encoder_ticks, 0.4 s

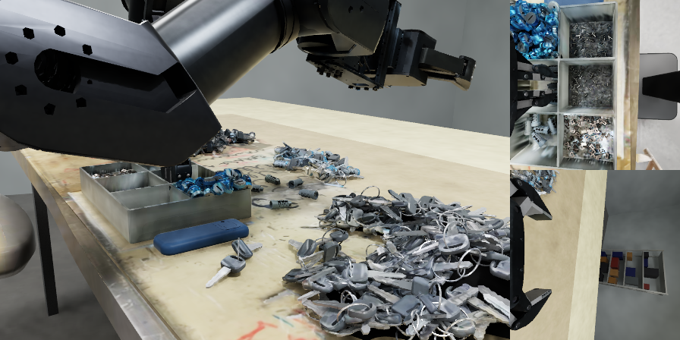R joints -1 -16 3 -118 -18 45 -5, 560 -239 186, 94 10 -32, 12 -99 3, 107. L joints -85 16 -127 -111 -15 11 -57, 282 -6 31, -1 0 -100, 1 100 0, 15. Camera 6 -637 226, 54 81 -25, 83 -55 1
2033,1860,2079,700,1841,2562,1994,107,1076,2231,608,785,1881,2170,1395,15

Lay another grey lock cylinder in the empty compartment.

1996,1879,2040,588,1734,2870,1904,107,1037,2288,664,722,1896,2153,1335,14
